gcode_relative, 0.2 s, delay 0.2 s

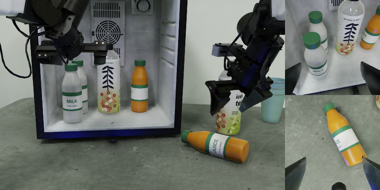R 348 -197 143, 37 30 -88, 57 -82 -4, 79. L 408 182 233, 84 12 -53, 14 -99 0, 87. Camera -339 -108 346, 96 15 -25, 16 -99 0

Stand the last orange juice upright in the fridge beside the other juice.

T1 G91 G1 X15.2 Y4.8 Z-6.8 A-4.4 B3.9 C5.3 S78.3
T2 G91 G1 X-20.9 Y14.9 Z1.4 A-0.6 B-0.9 C-3.5 S88.2
